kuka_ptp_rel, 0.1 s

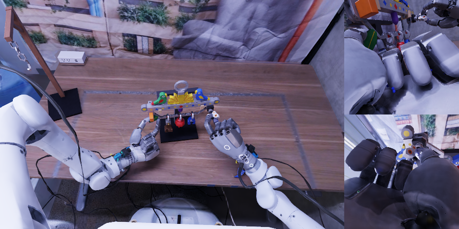R joints -55 -45 -41 -88 -100 -39 -57, 502 -107 215, 97 23 6, 18 -53 -83, 7, tips -43 -157 234, -43 -171 235, -19 -135 143, 4 -133 146, 21 -137 140. L joints -34 32 165 -102 171 -10 -68, 506 110 173, 53 -42 74, 12 -83 -55, 21, tips -78 151 215, -80 184 217, -35 141 113, -14 141 110, 7 145 107. Camera 30 10 881, 58 4 -81, 6 -100 0

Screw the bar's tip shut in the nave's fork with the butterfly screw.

R: PTP_REL {A1 0.01, A2 0.05, A3 0.06, A4 0.08, A5 0.02, A6 0.02, A7 -0.10}
R: GRIP(0.0)
L: GRIP(0.0)
